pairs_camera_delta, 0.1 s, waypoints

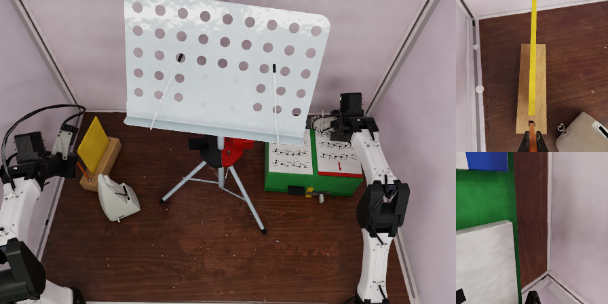R 372 -93 1216, 4 -10 99, 5 -99 -10, 0. L -469 22 1066, 14 -15 98, 97 20 -11, 6. Camera 1113, 1 -53 -85

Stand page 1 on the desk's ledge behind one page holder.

R: position x=-2 y=+14 z=-2 rotation rx=-1.4 ry=+0.0 rz=+0.3 | L: position x=-4 y=+0 z=-2 rotation rx=+0.3 ry=+0.2 rz=-0.1 grip=-6
